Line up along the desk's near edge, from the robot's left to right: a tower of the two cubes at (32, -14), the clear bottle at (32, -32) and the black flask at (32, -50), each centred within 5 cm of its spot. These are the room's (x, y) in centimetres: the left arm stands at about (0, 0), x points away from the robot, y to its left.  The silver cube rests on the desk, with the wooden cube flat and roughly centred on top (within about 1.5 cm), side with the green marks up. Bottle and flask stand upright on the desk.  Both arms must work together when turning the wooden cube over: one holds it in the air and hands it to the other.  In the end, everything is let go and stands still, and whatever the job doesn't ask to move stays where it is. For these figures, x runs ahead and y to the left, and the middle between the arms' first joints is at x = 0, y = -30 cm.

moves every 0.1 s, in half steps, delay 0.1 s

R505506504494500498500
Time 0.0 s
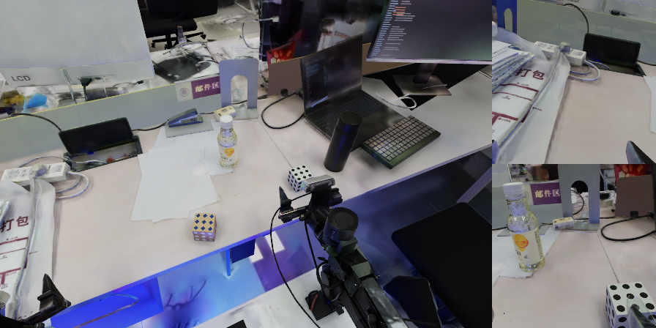C548 R536650366466507594594507533088 L391649302458513590589485544088

R507510509489500495500
R512516518481496490500
R518518525475494487500
R520520530473492486500
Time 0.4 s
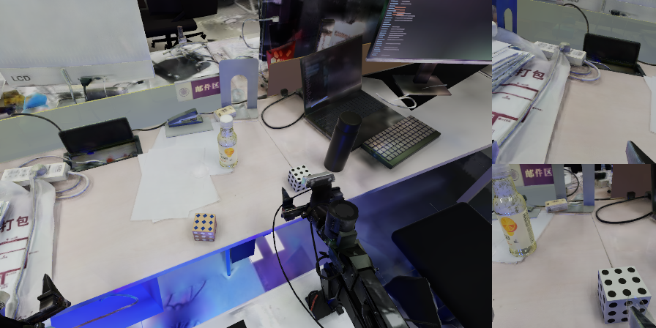C548 R539655369468521592595507531088 L391649302458513590589485544088

R519518532474490485500
R521520533474492485500
R523524534472492484500
R523528532472492484500
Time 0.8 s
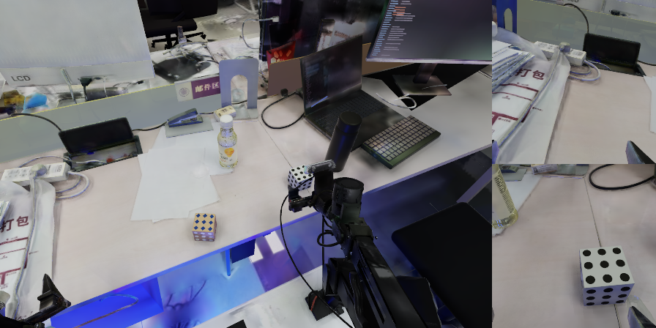C548 R545660375469543585595505532088 L391649302458513590589485544088

R519526526478492486500
R515520522483492488500
R506508511490494493500
R505504509492496494500
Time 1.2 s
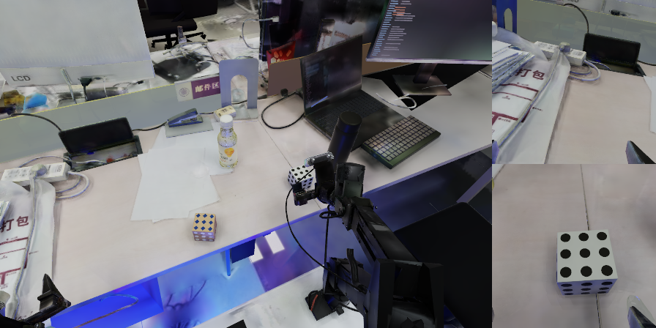C548 R549666380471558576594502534088 L391649302458513590589485544088

R506506511491496496500
R509508510491496496500
R507508509493496497500
R505506509493496497500
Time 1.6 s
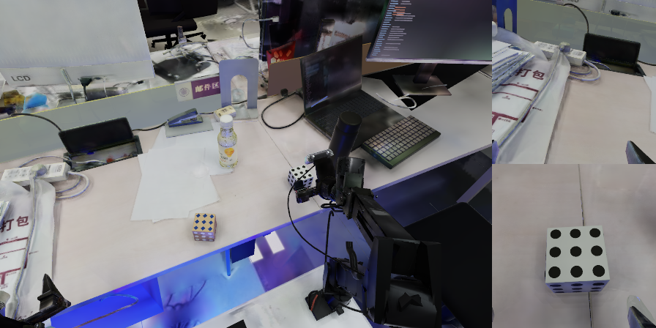C548 R550667382472563572594502535088 L391649302458513590589485544088

R505504509493496497500
R505504509493498495500
R504504506
hold
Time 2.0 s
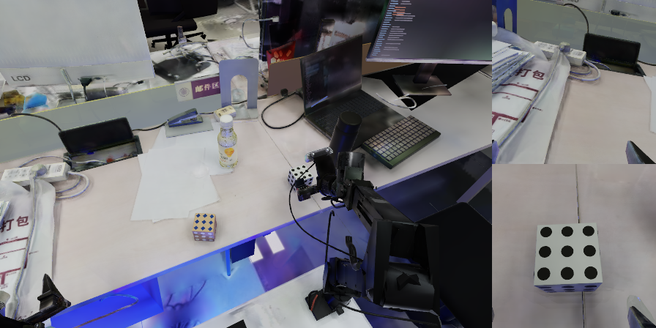C548 R552669384473568568594502535088 L391649302458513590589485544088

hold
R499496502
R499496502
hold
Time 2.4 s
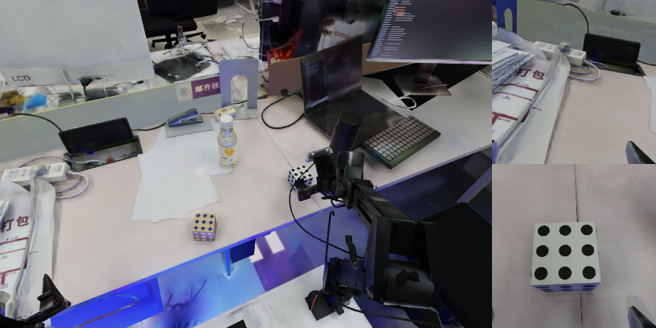C548 R552669384473568568594501535088 L391649302458513590589485544088

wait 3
R493508510
R491518520
R490526533
R491532542
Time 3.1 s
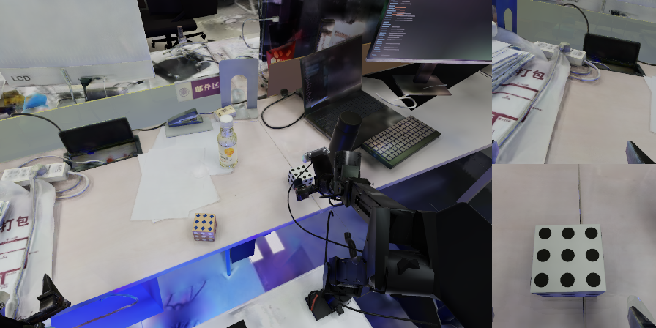C548 R551672386472569567593501537088 L391649302458513590589485544088

R489530541
R490526539
R490522539
R490524539
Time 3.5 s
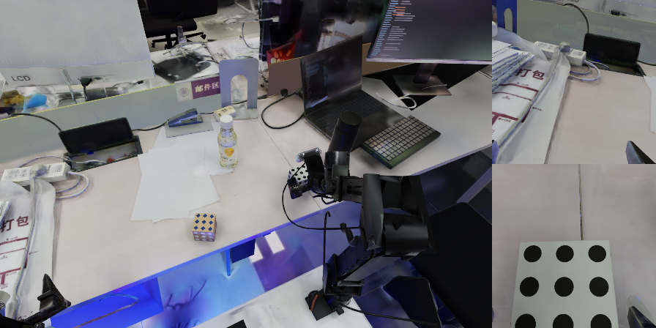C548 R548679393473569567593501537088 L391649302458513590589485544088

R495512526502502501460
R500500511502502501460
R502496505502502501460
R502500501502502501460
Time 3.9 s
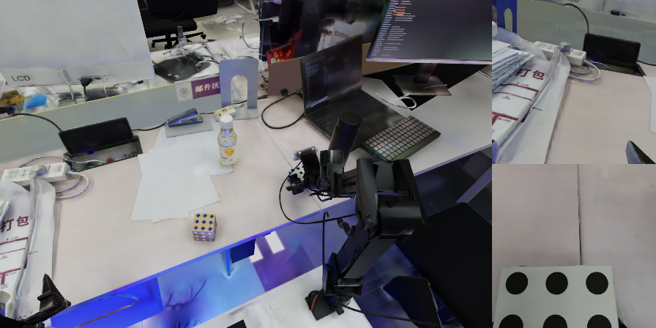C548 R547681396473569567593501537056 L391649302458513590589485544088

R502498501502502501460
R501498503502502501460
R500488500
R502476501
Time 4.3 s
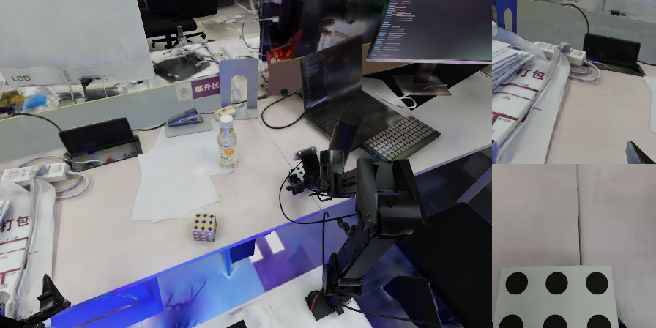C548 R547681396473569567593501536056 L391649302458513590589485544088

R500452500
R499432502
R500454500
R502488496
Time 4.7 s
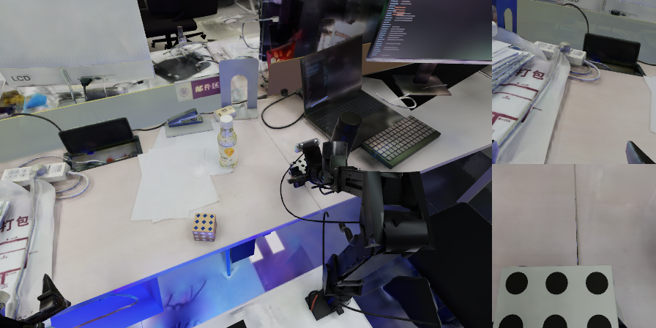C548 R547672397473568569593500536056 L391649302458513590589485544088

R500504496
hold
hold
hold
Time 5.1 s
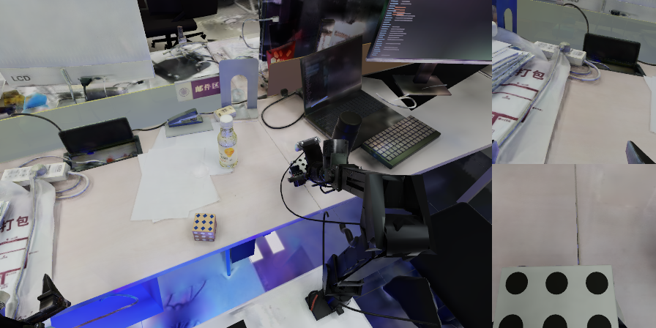C548 R547672397473569568593501536056 L391649302458513590589485544088

R490498498500498500490
R477498497500494500490
R451496492500490500490
R434494487500488500490
R426492486502486501490
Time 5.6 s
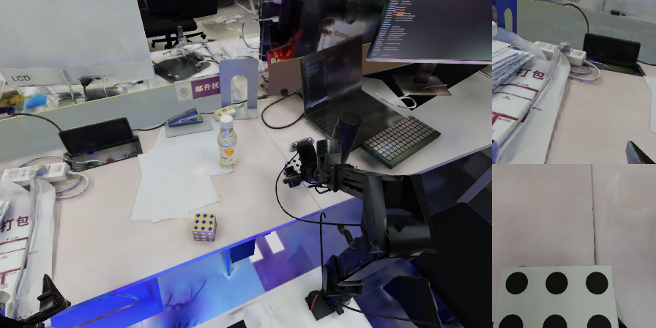C548 R541672395470569566591501541056 L391649302458513590589485544088

R428496486500486500490
R428496486500486500490
R429494489502488501490
R428494491502488501490
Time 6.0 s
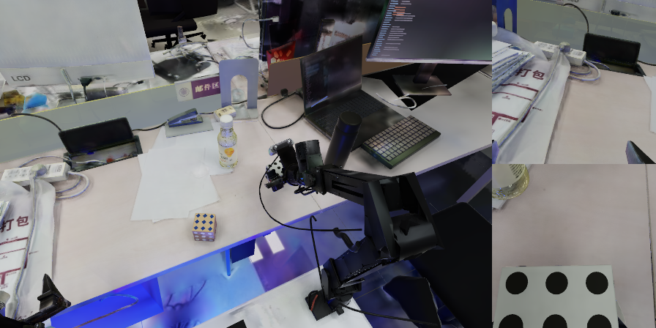C548 R526671392463569562586501550056 L391649302458514590589485544088

R427492493502486501490
R426490495502486501490
R427490493502488501490
R426492490502488501490
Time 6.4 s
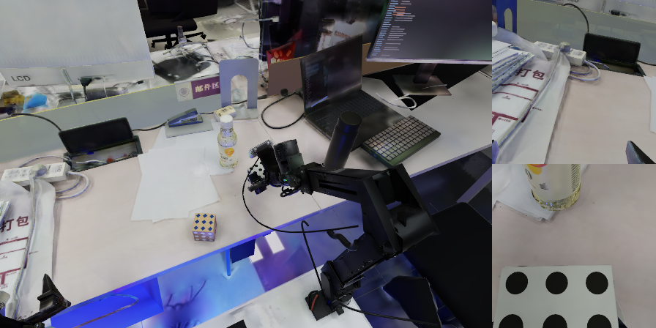C548 R512670390457569558581501559056 L391649302458514590589485544088

R426492490502486501490
R428492491504486502490
R428490491504488502490
R425492487502488501490
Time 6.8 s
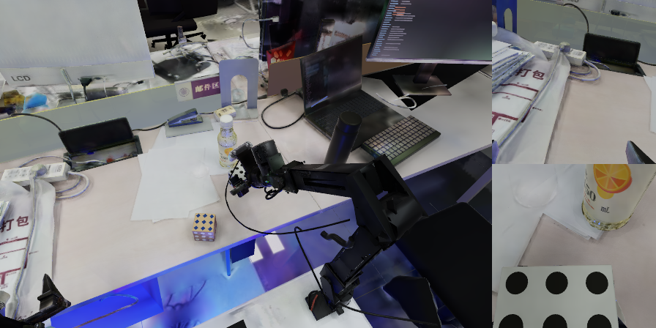C548 R499670387452570554575501566056 L391649302458514590589485544088

R426490486502488501490
R429492483502488501490
R431494479502488501490
R430496476500486500490
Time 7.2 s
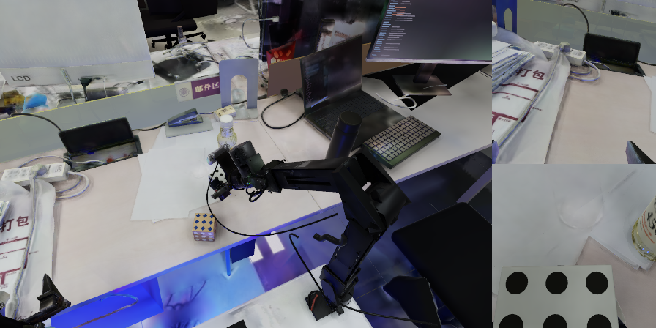C548 R483669384447569549568501573056 L391649302458514590589485544088

R430496475500486500490
R433496469500488500490
R434496467500488500490
R437496464502488501490
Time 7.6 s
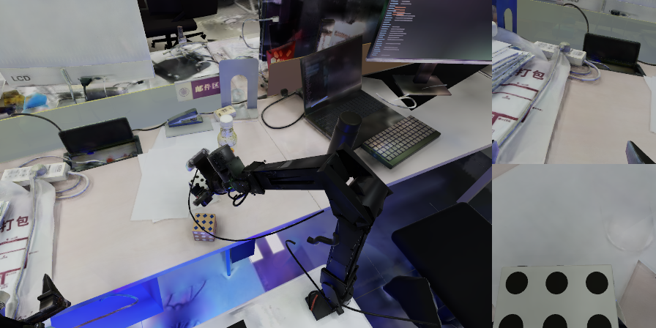C548 R469668378442569543560501580056 L391649302458514590589485544088

R437496464502486501490
R437496460502486501490
R437494458502486501490
R441496455500488500490
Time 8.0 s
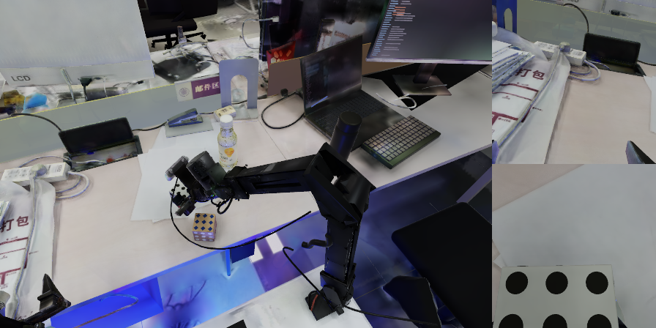C548 R457668370438569537552501585056 L391649302458514590589485544088

R444498454500488500490
R446498453500486500490
R447498451502486501490
R446498449502486501490
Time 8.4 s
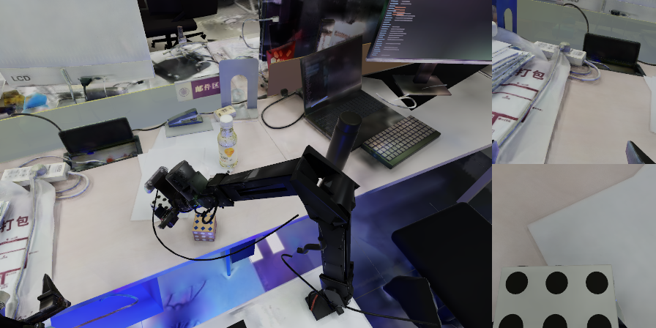C548 R445668361435569531543501590056 L391649302458514590589485544088

R445500446502486501490
R447500447500488500490
R448502448500488500490
R451504446502488501490
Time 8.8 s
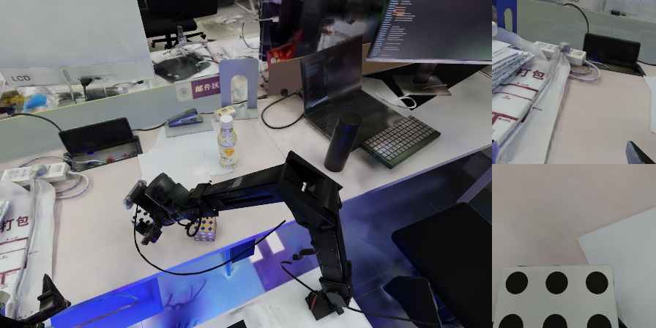C548 R435669350432569524534501594056 L391649302458514590589485544088

R451508446502486501490
R452512449502486501490
R459512454502488501490
R470508468502492501490
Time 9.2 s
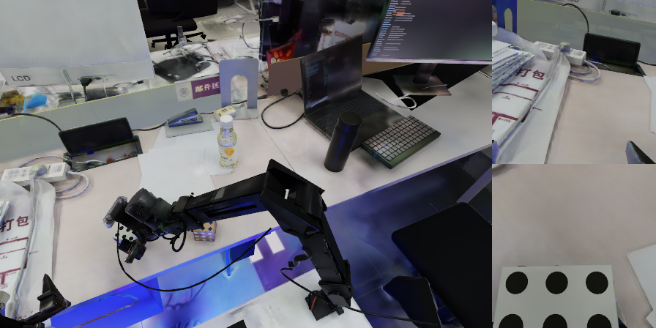C548 R426672339430570518526501597056 L391649302458514590589485544088

R477510477501494503490
R480514485
R482516486501496503490
R484510487
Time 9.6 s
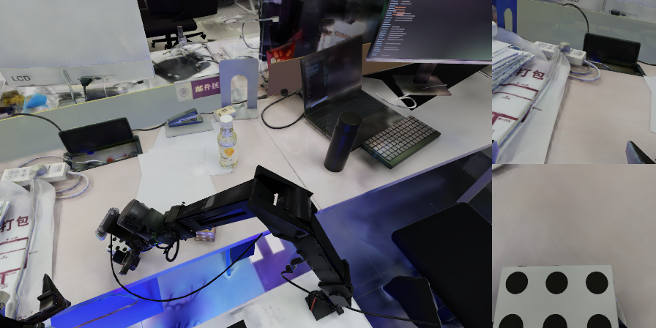C548 R422676335430570515522501598056 L391649302458514590589485544088

R486500492
R489500495
R492504499
R495508502
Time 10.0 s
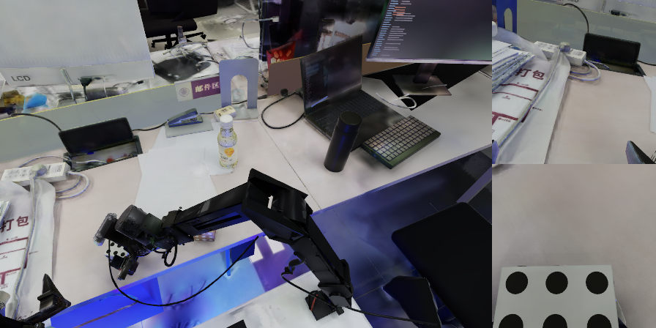C548 R421678333430570514521501598056 L391649302458514590589485544088

R497510501
R499512502
R497506501
hold
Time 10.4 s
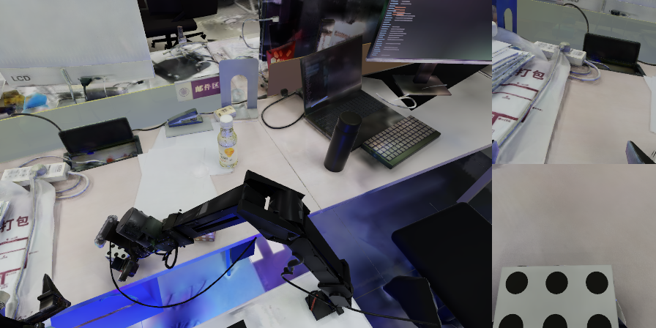C548 R421681333430570514521501598056 L391649302458514590589485544088

R497496501
R497496501
R499496502
hold
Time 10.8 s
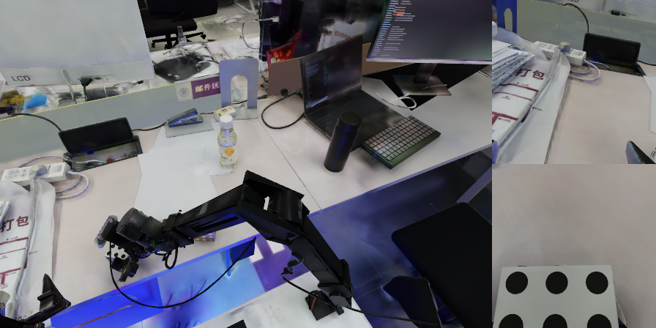C548 R420681333429569514521501598056 L391649302458514590589485544088

hold
hold
hold
R500498500500498500532
R500498500500498500532
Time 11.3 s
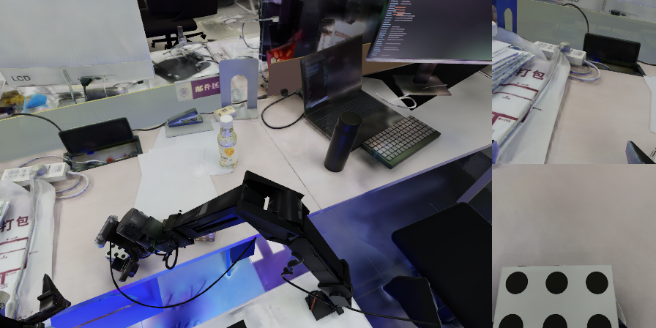C548 R420681333429569515521501598059 L391649302458514590589485544088

R500498500500500500526
R500500500500500500507
hold
hold
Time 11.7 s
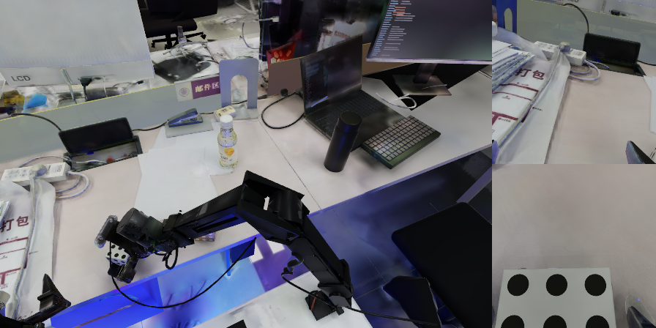C548 R420681333429569515521501598087 L391649302458514590589485544088

hold
R514488497
R528474495
R551460493500498496500
R569456492499498491500
R575468497497496481500
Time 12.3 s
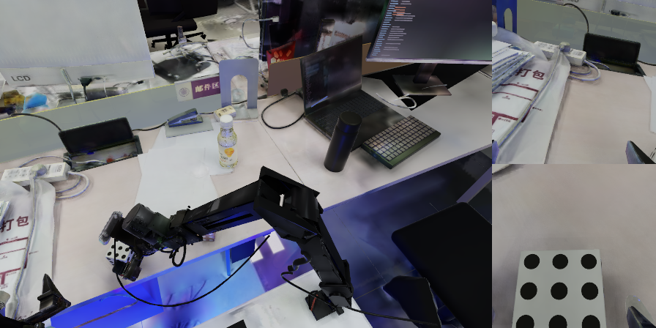C548 R427674332429569515521500598087 L391649302458514590589485544088

R574482505497494472500
R578496512494492467500
R580496512494492467500
R578494516496492470500
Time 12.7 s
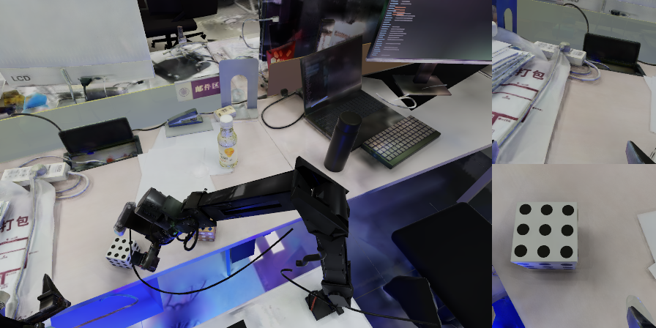C548 R440668334439579512518499598087 L391649302458514590589485544088

R576494520496492470500
R576498521496490470500
R575502523495490472500
R575504523495492472500
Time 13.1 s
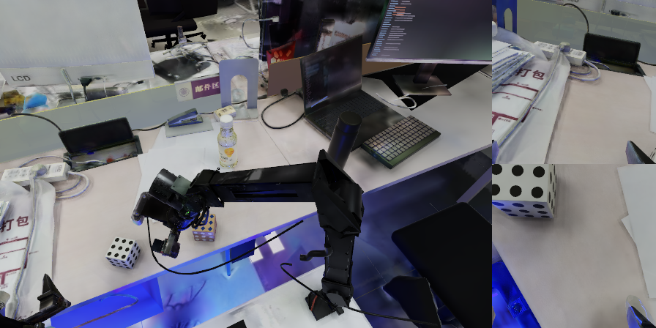C548 R454665340453588508515499599087 L391649302458514590589485544088

R575504523495492472500
R549504512494494482500
R544506508494492482500
R544506508494492482500
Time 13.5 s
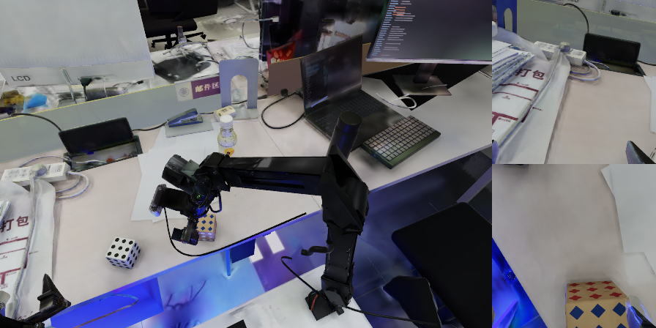C548 R465665345465593506512499599087 L391649302458514590589485544088

R547506512494494482500
R532506503495496487500
R526506500496496489500
R525508502496496489500
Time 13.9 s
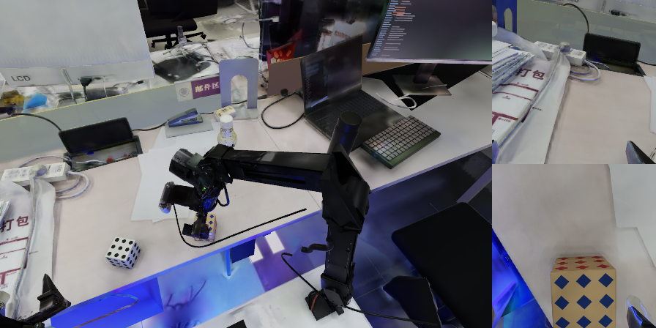C548 R471665347471596503510499600087 L391649302458514590589485544088

R526508505496496489500
R523506503496496489500
R522508501496498489500
R522510501496498489500
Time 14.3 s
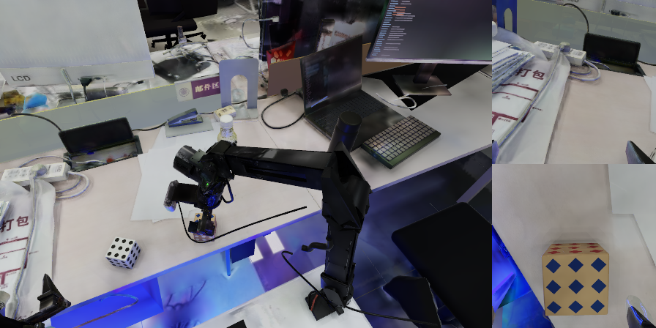C548 R475665349475597502508500600087 L391649302458514590589485544088

R522510501498498490500
R521510502498498490500
R515508500497498492500
R512508497496498494500
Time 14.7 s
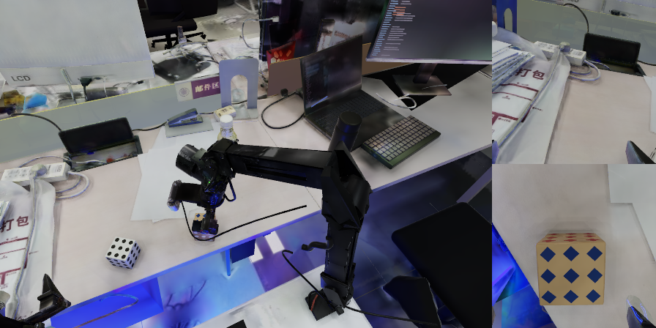C548 R477665350478598502507500600087 L391649302458514590589485544088

R508508497498498495500
R506508496498498495500
R506508496498500495500
R507508494496500494500
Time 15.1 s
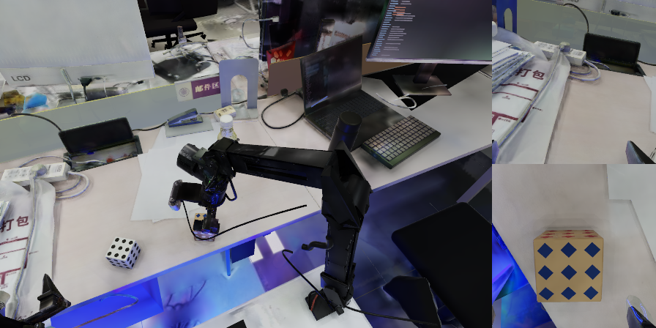C548 R477665350479598502507500600087 L391649302458514590589485544088

R504506495
R502502496
hold
hold
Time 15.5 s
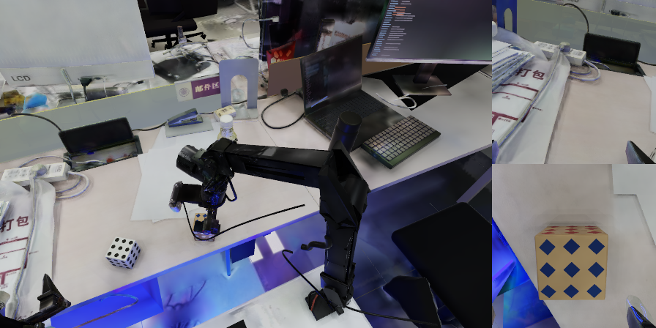C548 R478666349481598501507501600087 L391649302458514590589485544088

hold
R494512504
R487524510
R485536511501502503500
R483542510
